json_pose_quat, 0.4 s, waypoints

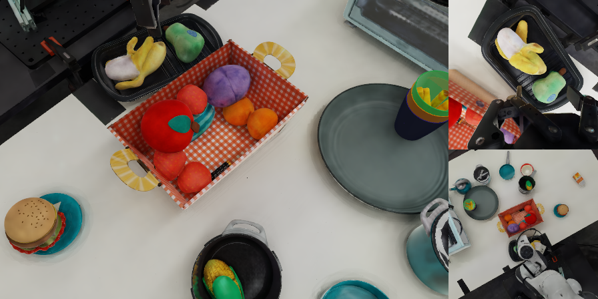R 314 37 115, 1 1 -100, -57 82 1, 75. Camera 727 -265 563, -30 35 -88, 75 66 1
{"arm": {"position": [0.314, 0.037, 0.115], "rotation": [0.007, -0.296, 0.955, 0.006], "gripper": 0.075}}

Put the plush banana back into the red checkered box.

{"arm": {"position": [0.304, -0.008, 0.117], "rotation": [0.000, -0.533, 0.846, 0.000]}}
